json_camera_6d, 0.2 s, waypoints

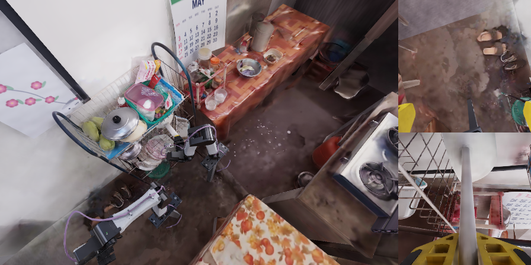R -150 30 1337, -28 -77 58, -4 -59 -81, 12. L -419 492 840, -43 57 70, -49 -80 35, 94. Camera 1080, 0 -43 -90
{"right": {"position": [-0.150, 0.030, 1.337], "rotation": [-0.960, 0.245, -0.134, -0.039, -0.591, -0.805], "gripper": 0.012}, "left": {"position": [-0.419, 0.492, 0.840], "rotation": [-0.758, 0.191, -0.624, -0.491, -0.796, 0.354], "gripper": 0.094}}

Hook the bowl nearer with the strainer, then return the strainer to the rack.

{"right": {"position": [-0.150, 0.030, 1.331], "rotation": [-0.960, 0.245, -0.139, -0.031, -0.582, -0.812], "gripper": 0.000}, "left": {"position": [-0.419, 0.492, 0.840], "rotation": [-0.758, 0.197, -0.622, -0.496, -0.794, 0.353], "gripper": 0.094}}
